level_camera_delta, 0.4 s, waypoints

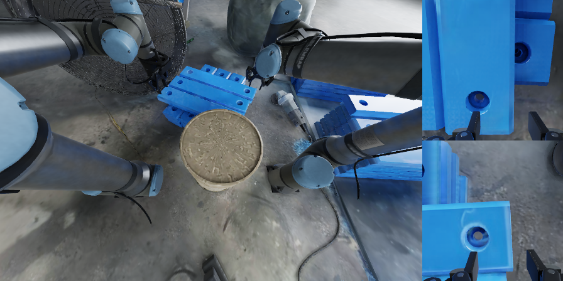R 251 465 547, 7 99 14, 90 -1 -43, 54. L -255 464 517, 1 100 0, -43 0 -90, 53. Camera 630, 1 91 42, 100 -1 0

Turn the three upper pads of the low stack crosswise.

R500497498500500500499 L500500500500500500501
